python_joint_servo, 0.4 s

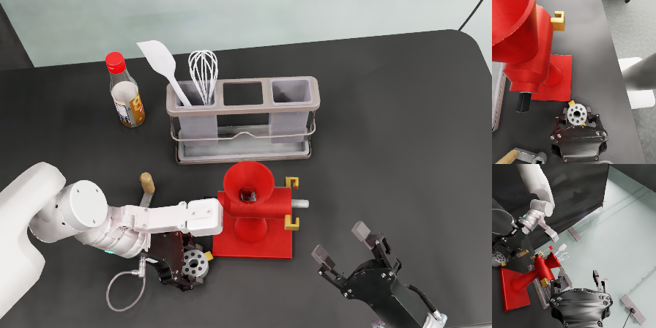R joints -24 42 -27 -107 -51 -20 -44, 326 -108 200, 74 57 37, 1 -55 84, 70. L joints -46 45 67 -87 -9 22 -60, 391 91 21, -4 -54 -84, -100 7 0, 46. Camera 100 42 841, 49 -6 -87, -13 -99 0
right.servo_j([-0.421, 0.732, -0.478, -1.870, -0.892, -0.356, -0.764])
right.gripper.move(0.070)
left.servo_j([-0.799, 0.781, 1.166, -1.513, -0.166, 0.385, -1.045])
left.gripper.move(0.046)

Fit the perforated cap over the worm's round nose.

left.servo_j([-0.827, 0.793, 1.194, -1.525, -0.193, 0.390, -1.032])
left.gripper.move(0.001)
